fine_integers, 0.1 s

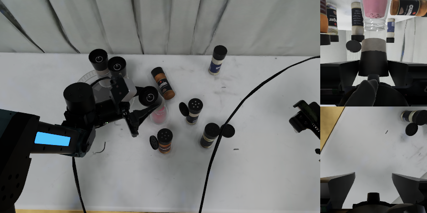R 301 -290 249, 24 -8 -97, 78 60 15, 69. L 449 38 147, 43 -89 -16, 90 43 -2, 53. Camera 149 1 719, 44 2 -90, 3 -100 -1
30081,-29032,24898,12954,25808,586,6857,44929,3837,14707,9531,15391,-8278,5282

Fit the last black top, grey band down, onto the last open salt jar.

30075,-29067,24916,12953,25798,572,6896,44936,3856,14289,9529,15394,-8277,3189
